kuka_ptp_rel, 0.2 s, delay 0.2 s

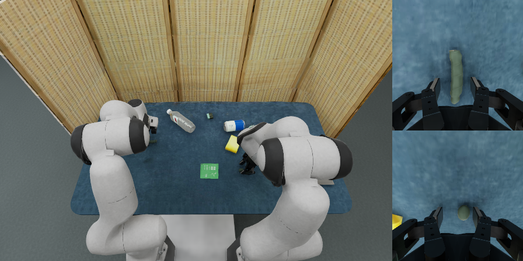R joints 7 13 -6 -149 52 151 -4, 404 -213 24, -2 36 -93, -100 -4 0, 47. L joints 8 28 1 -122 0 150 52, 561 343 23, -1 0 -100, -100 -5 1, 47. Camera -114 12 1111, 57 3 -82, 5 -100 -1

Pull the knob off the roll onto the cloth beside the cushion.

R: PTP_REL {A1 -0.51, A2 -6.39, A3 -0.83, A4 -0.94, A5 -6.94, A6 -4.05, A7 6.49}
R: GRIP(46.9)
L: PTP_REL {A1 -0.09, A2 -4.31, A3 0.06, A4 0.05, A5 0.09, A6 -4.39, A7 -0.10}
L: GRIP(46.5)
